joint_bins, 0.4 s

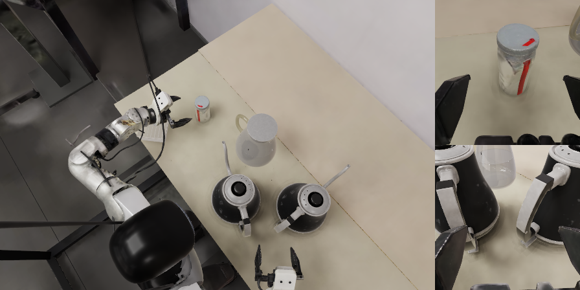R joints 8 -49 -35 -34 46 39 54, 235 -166 156, 58 74 -34, 78 -62 -2, 81. L joints 29 73 26 1 -71 9 -22, 280 350 114, 90 -13 -42, -14 -99 -1, 82. Camera 102 -88 996, 21 29 -94, 81 -59 0

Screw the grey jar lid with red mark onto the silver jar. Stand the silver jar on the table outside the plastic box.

128 128 128 128 128 128 128 255 129 128 134 127 127 130 128 254
